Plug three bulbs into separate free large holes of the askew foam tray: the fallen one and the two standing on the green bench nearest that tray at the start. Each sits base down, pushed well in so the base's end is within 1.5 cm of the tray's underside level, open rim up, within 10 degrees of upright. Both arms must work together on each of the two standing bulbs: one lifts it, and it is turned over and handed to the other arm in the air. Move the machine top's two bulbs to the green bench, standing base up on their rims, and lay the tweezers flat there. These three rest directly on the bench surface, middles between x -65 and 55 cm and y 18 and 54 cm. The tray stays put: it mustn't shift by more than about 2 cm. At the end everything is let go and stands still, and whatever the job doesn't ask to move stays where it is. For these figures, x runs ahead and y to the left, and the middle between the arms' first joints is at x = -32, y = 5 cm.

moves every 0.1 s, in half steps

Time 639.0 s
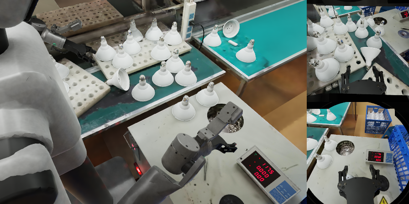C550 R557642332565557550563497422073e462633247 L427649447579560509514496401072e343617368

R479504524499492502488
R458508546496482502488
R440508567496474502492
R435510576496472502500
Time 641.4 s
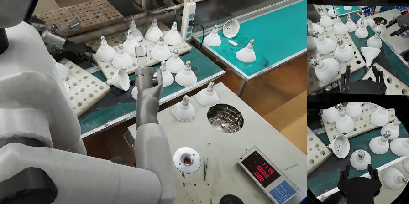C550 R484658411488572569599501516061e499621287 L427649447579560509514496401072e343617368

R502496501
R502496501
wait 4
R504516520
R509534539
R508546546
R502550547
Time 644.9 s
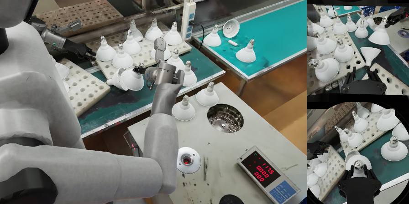C550 R482648421457552574585551513032e500618293 L427649447579560509514496401034e337610370

R498478487506508561490e493514481 Le486478507
R498478487503508561490e492514482 Le486480507
R498478487505508559490 L497504497
R495478488503508561490 L511486493492502494500
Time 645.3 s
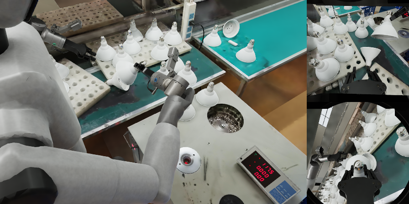C550 R481641419443526578556582512032e498621290 L427649446580560508514495401034e336608372

R492478488505508562490 L523472488486506488500
R492476488505508562490 L536454486479510482500
R492478488505506562490e475520489 L544442482473512477500e498488551
R491476489505506562490e476518488 L548436483470512474500e497484556
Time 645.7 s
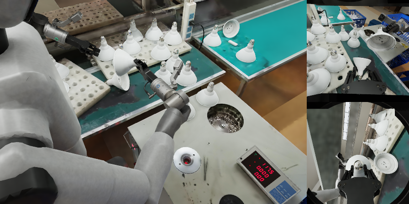C550 R480633417442495582514598515032e491626288 L435639442588547492504476403034e337608379

R490482487505506559490 L546442476467514477500
R490482487503506561490 L549440476468514476500
R490478487505506562490 L551436478468514473500
R492476488506506561490e463522482 L549440479468512476500e509492547
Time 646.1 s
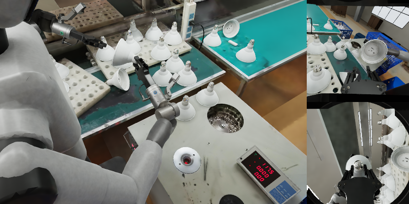C550 R480627415455468583471594520032e483631286 L445625437593525473487454412034e340610388

R489478488505506559490e469518478 L547444479471512478500e506486545
R486490488502504544490 L536462483477510483500
R488494490501502533490 L529468488480506486500
R492488494502502531490 L522472490485506490500
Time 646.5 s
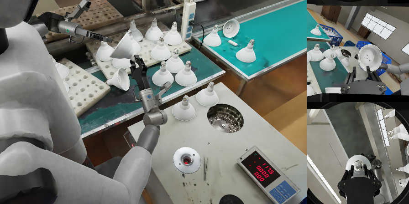C550 R479624413468455584447582523032e478634284 L452617434593509465476443421034e342610394

R494486495504504529490e486506488 L519478493488506492500e499484523
R493494496501502517490e498502490 L511488496493502496500e494482516
R490504497 L503504500
hold
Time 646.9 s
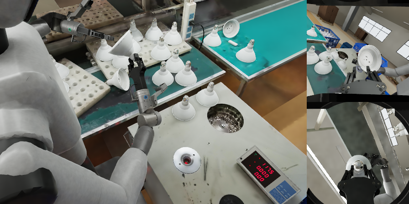C550 R478621413475451583437574525032e476635282 L454614433592504462472441425034e342608397

hold
R500502497
hold
hold
hold
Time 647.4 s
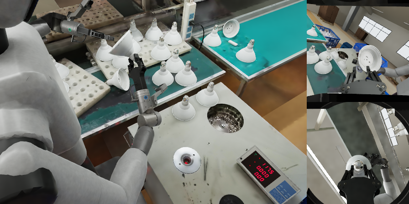C550 R478622413475451583437574525032e476635282 L454614433593504463472440425034e342608397

hold
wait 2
L522502495
L543504490497504500500
L554502483
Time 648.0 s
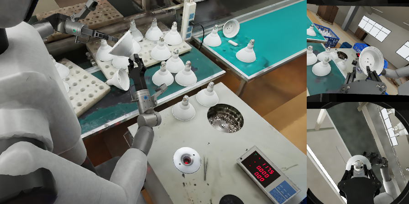C550 R478622412475451583437574525032e476635282 L460615431592504462472439426034e344609399

L554502483
L541500483
L529498485e510500513
L514498493e502496510
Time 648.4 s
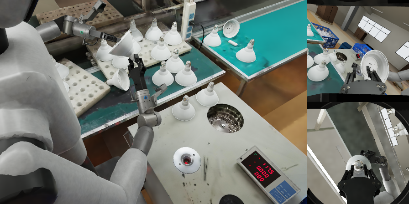C550 R478622412475451583437574525032e476635282 L467615429592504461471439426034e347611402

L504500498
hold
hold
hold
L500500503500500500465
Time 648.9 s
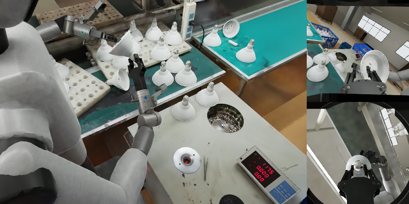C550 R478622412475451583437574525032e476635282 L468615428592504461471439426028e347610402

L499498502500500500465
L500498500500500500479
L500500500500500500494
L500500500500500500494
L500500500500500500494
R500500500500500500523
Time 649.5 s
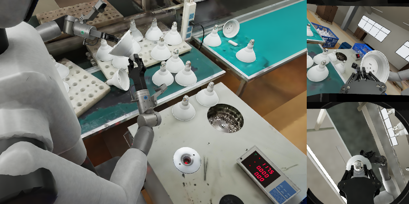C550 R478622412475451583437574525032e476635282 L468615429592504461471439426007e347610402

R500500500500500500523 L500498500
R506512481500500500519
R510522464
R511532462498500496500
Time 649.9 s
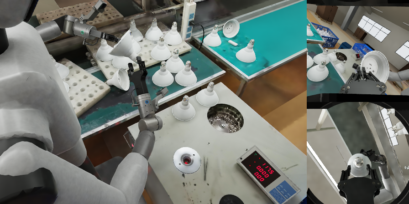C550 R480624408475450583437574525053e477635279 L468615429592504461471439426006e346610402

R507530467498500493500
R497534482496502480500 L474508509510494506494
R488540492496502468500e532488490 L449516520522490514494
R482538508497502458500e538486501 L424526530531484522494
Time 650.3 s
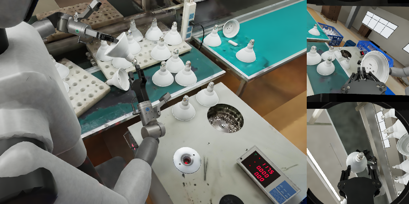C550 R478632404468457584451584524053e479634276 L461618432593515467479446418006e342607398

R477538520493502447500 L409528536536480526494
R476532525494502448500 L395530539533478529494
R476532525494502448500 L388530541532478530494
R475532526496502446500 L381530543527476533494
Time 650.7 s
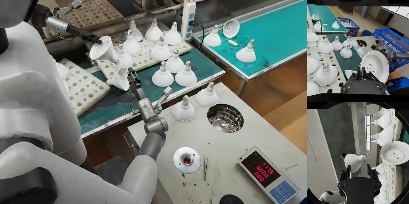C550 R472641409457476587487597520053e484632277 L439624440591540488503467406006e333600384

R475530526496500446500 L379530544521474534494
R475530526494500448500 L377528545510472532494
R475530526496502446500 L376526544500470531494
R475530526496502446500 L377526545487468531494
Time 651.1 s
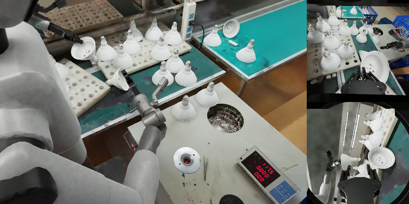C550 R467649414453498588526595516053e487630278 L414630450579561508529474408006e328591373

R476530525496502446500 L380524545477468527494
R476528525496500449500 L391522541471470522494
R475526523496500452500 L401522539467470520494
R480516520498500462500e498500514 L428530528474478515494
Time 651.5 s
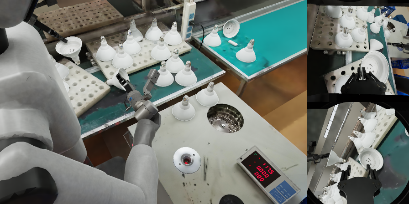C550 R462656418457519588558581511053e489629280 L393635458566574509552463423006e326584376

R483510517499500473500e495502512 L449538520484486510494
R488510514498502477500 L475542508490494505494
R485512511498500477500 L490544502
R491504508500500487500 L500526500
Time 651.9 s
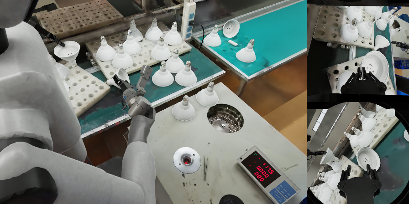C550 R459660420461526588570571510053e488629282 L389642459564577508557460428006e326583379

R499496507 L498508499
R503496505 L500502500
R502496504 Le503510497
R503496503
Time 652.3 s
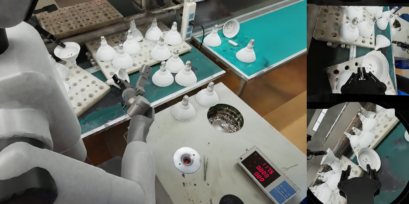C550 R459659420461527588570571510053e488629282 L389643459563577508557461428006e326584379

R503496503
R503496503
hold
hold
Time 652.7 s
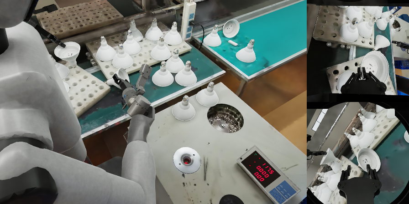C550 R460659421461527588571570510053e488629282 L389643459563577508557460428006e326585379

hold
hold
hold
R489506522 L499514507498500499494
R478514544 L500526513496500499494
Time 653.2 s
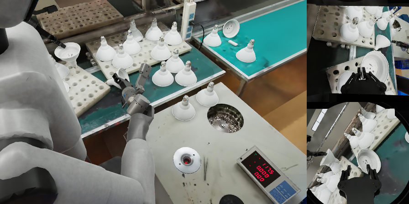C550 R458660424462526588571570510053e487629285 L388645460564577507557459428006e327585380

R470516556 L500542516496500499494
R472518558 L503552515496500499494
R478514544 L499554510
R484512531 L500548506
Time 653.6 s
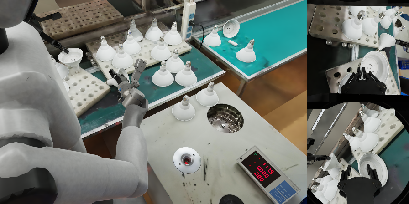C550 R453662433461526588571570510053e483629295 L389654462564576505556457429006e328588383

R494508513 L502538501
R497502503 L503532500
L502522501
L500518500
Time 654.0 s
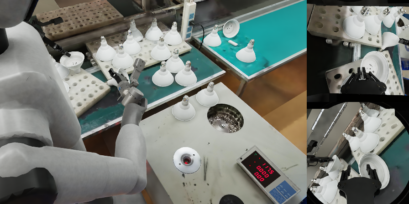C550 R452663435461526588571570510053e482628298 L389660463565576506556457429006e329590384

Re513494500 L501514498
Re513494500 L501510496
R504504498 L500510494
L500510494
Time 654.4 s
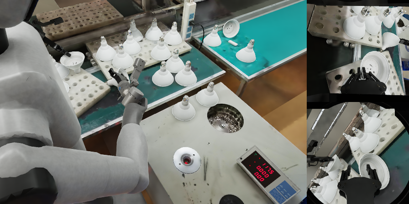C550 R452663435461526588571570510053e484628298 L389660463565576506556458429006e329591384

L500510494
L500510494
L498510493
L498510493
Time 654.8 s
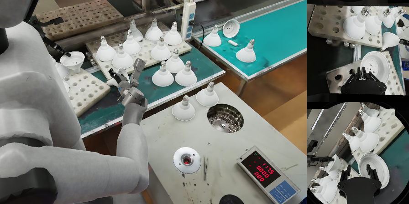C550 R452663435461526588571570510053e484627298 L389660463565576506556458429006e329591384

L500510494
L500510494
L498510493
R498504506498498496500 L498508493
R495510512497492492500 L498508493
R492504509498494493500 L499510492
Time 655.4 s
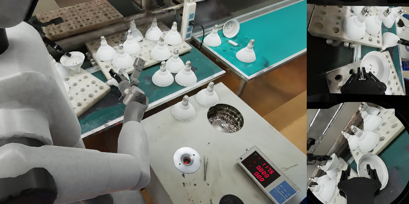C550 R452665436460529587573568511053e484626300 L389660463565576506556458429006e329591384

R496498505 L499510492
R494498500 L498508493
R497498500 L498508493
R497498500 L498508493
R497498500 L498508493
R497498500 L498508493
L498508493
L498508493
L498508493
L498508493
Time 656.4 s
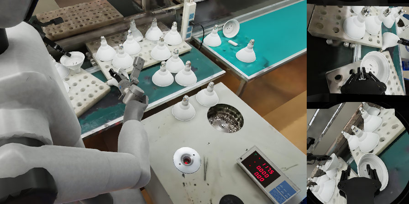C550 R452665436460530587573567511053e484626300 L389660463565576506556458429006e329591384

R500500500500500500460 L498508493499502502532
R498500499500500500460 L498508493499502502532
R498500499500500500460 L489480504499500502524
R500500500499500502479 L480448514500500500507
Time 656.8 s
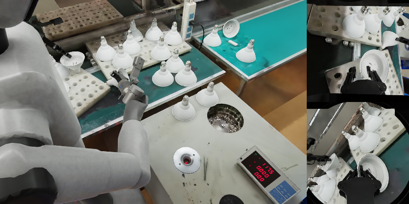C550 R452664436460529587573567511008e485626300 L387658463564576504556457429036e329589385

R501502498499500502494 L482442521
R500502500500500500493 L486450520
R504472498500500500493e522490495 L529458509502504494500
R508442497e533486489 L568466500506508490500
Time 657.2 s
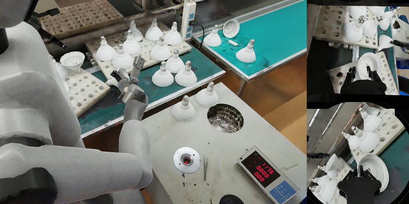C550 R452662436460530587573568510008e486625300 L389649465566575504554456428037e328587387

R505428494504496495493 L610476491509514487500
R504434493504496495493 L632484484507516485500
R481444479508486481493 L643488480509516487500
R456446465516476466493 L640490480510516488500
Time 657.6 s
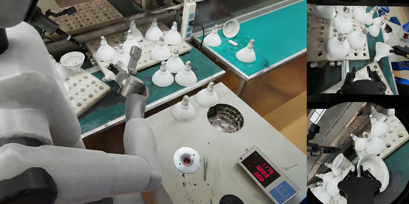C550 R449650432457530585578559519008e492623297 L415647462573569502543457421037e332594391

R437456454519470459493 L642494479512518489500e529530543
R431462452521468454493 L640496478514518493500e532524551
R432466453522464453493 L638502473515520497500
R435468455520464452493 L640502472515520497500
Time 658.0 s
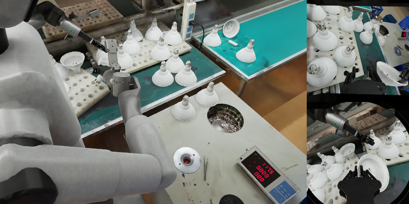C550 R435643422448535578585527545008e500617296 L443648458575567499532464412037e340600401

R447472460522466450493 L638504473518520500500
R452472464523464451493 L637506472519520503500
R461478469522464450493 L632510471520520504500
R467478474520464449493 L628512473522520505500
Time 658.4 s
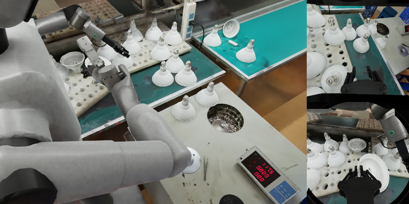C550 R425639415443543569573489567008e507607301 L470651452572569499521477405037e352603416

R471482478520466452493 L619514475522518508500e583482581
R477486483519468456493e514450530 L613512478522516511500e593494569
R485502487514476468493e506470521 L594510483521514510500
R490512494511484478493 L582504484516512506500
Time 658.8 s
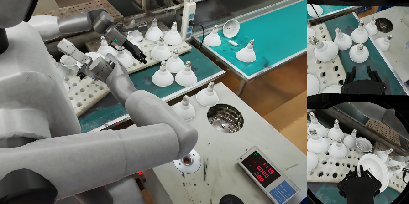C550 R421638412442551564552463577008e510598306 L490655448566575502511493401037e369603428

R494528495505490488493 L570506486512508505500
R498532499 L566504488512508505500
R502520501 L539500494507504504500
R497506500 L514496499
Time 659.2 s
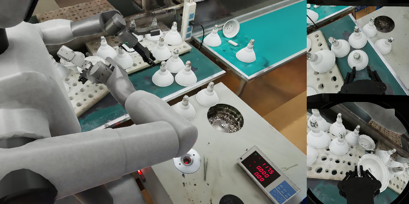C550 R421643411442553562548460578008e509597307 L500656445564577504507500400037e380608429

L502498504e498490506
Le496490505
L500498506
L500498506
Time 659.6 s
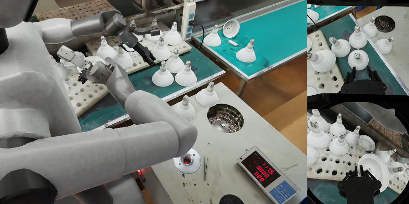C550 R421643411442553562548460578008e509597307 L500656446564577505507500400037e380607430

hold
hold
hold
R506512505 L500500500500500500522
R513524509496500502493 L500500500500500500522
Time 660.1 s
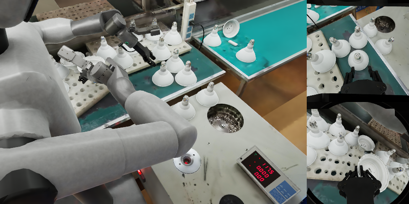C550 R421644412442552562548460578008e509598307 L500656446564577505507500400051e381607430

R515544507493500502493 L518520507500500500514
R510554506 L534538513
R504556501 L543550508e541512501
R500550497e484532491 L546552508e545514499
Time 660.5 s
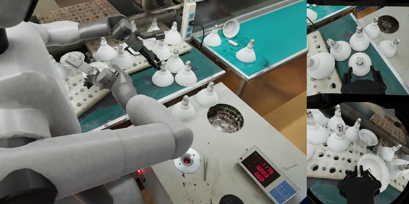C550 R423654413442553562548461579008e507601308 L507664448564577505508500400059e387609430

R500540497e484532491 L534542503
R498534496 L525528498
R500528494 L513512498
R498522496 L504504498
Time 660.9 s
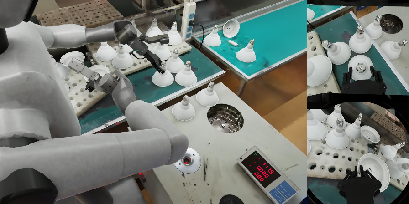C550 R424659414442553562549462578008e505605307 L511669449564577505508500400059e392611429

R498514496
R497508495
R497506495
R498506496
R498504496
R498504496
R498504496
R498504496
R498504496
R498504496
R498502496
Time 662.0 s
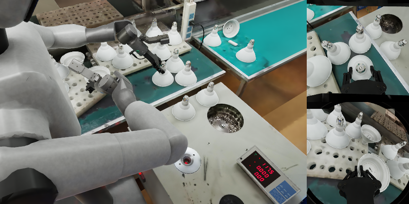C550 R423660414442553562549462579008e505605307 L511669449564577505507500400059e392611429

R498502496497500500527 L500500500500500500460
R500502497499500502527 L500500500500500500460
R504476495503500500520 L500500500500500500460
R505454488 L500500497500500500468
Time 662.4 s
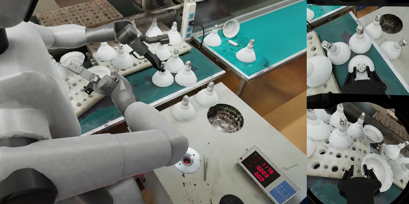C550 R422659411441554560548463580033e506605305 L511669449564577505507500400032e392611429

R506438481 L500474500500500500468
R510436482e519492474 L500448500500500500468
R533434480505506507500e525498453 L495428503491500492490
R548430478507510514500 L486424501481502489490
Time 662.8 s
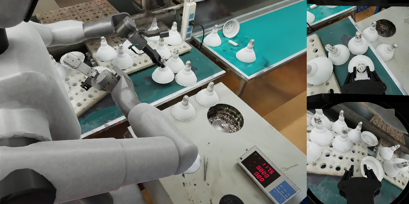C550 R426647406441551562551464578033e510603298 L510659447566575499506493400032e389608431

R570434473508514518500 L469426502465502483490
R583428474510514522500 L462424499450502478490
R592434476510516525500 L455432506449502480490
R590434477509516526500 L456434505447502479490
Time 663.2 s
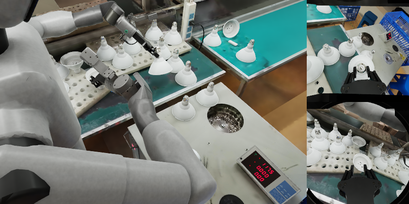C550 R441633400439537571564469571033e516602281 L503643444576559471498457410032e380602432

R590434477508516528500 L456436499447500479490
R592430481511514528500 L457436495447500479490
R590432487511512530500e492508435 L461436487446502480490
R590432490511512533500e489510446 L462434486446504480490
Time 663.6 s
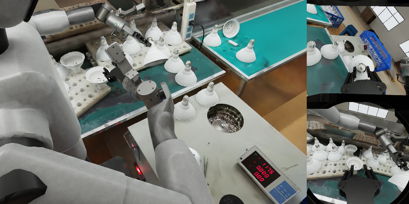C550 R458619396439518577575480563033e516602266 L495628441582528450486425435032e374600431

R590432493513514534500 L464434480446504480490
R589434494511512533500 L465434476446502480490
R586434497513510534500 L466432469446504480490
R587432500514510536500 L469430463446506480490
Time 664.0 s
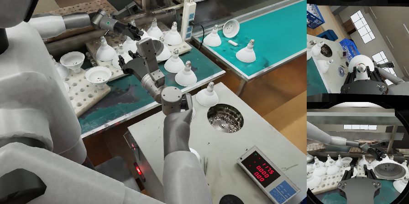C550 R475604394443494582582497557033e514603260 L488612435582493443472409471032e370602429

R582434502511508536500 L471428457446506480490e470500485
R580432505513508537500 L471428454446506480490e466496484
R576434507514508536500e487524510 L473434448448506484490
R567440507513506534500e485526514 L475432447451506484490
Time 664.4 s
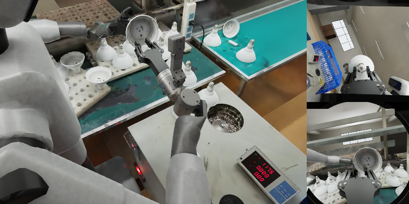C550 R490591395451472583583515554033e513606261 L483596427577459451457410509032e364603425

R552452507508504528500 L479444453462506486490
R539464507507502519500 L486458461469504490490
R533468504507502516500 L488462468474504491490
R535468506507504516500 L488464468475504492490
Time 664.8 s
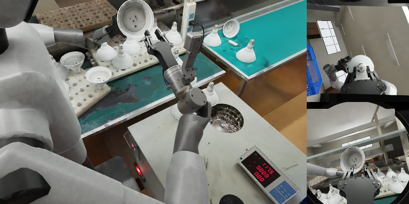C550 R498584396457461582580525554033e511608263 L479586420571442460451418531032e360604422

R520480504505502510500 L494478482487502497490
R507492501 L498494490
R504496501
R504496501
R504496501
R503496500
R503496500
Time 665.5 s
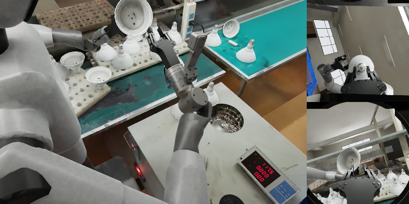C550 R499582396459459581580526554033e511609264 L479584418571440462451420534032e359604422

hold
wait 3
R494490519
R489482541497500500500
R481474550
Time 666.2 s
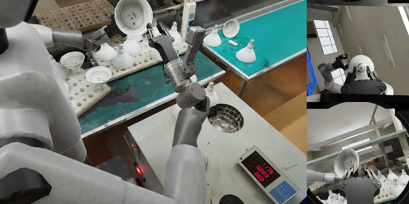C550 R498580402459459582580528553033e511609268 L479584418571440462451420534032e359604422

R478472550
R482478537
R486484525
R494492513
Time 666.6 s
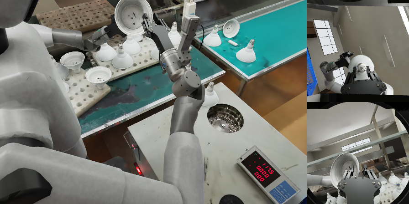C550 R495577408459459582580528554033e512609274 L479584418571440462451420534032e359604422

R496496505
hold
hold
R500498500498498499467
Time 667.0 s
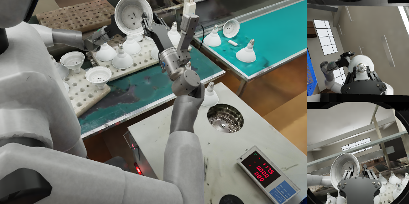C550 R495576409459460582580527554027e512609275 L479584418571440462451420534032e359604422

R500498500500498500467
R502498501500500500480
R502500501500500500493
R503500500500500500493
R503500500500500500493
R500498500 L498500499498500499528
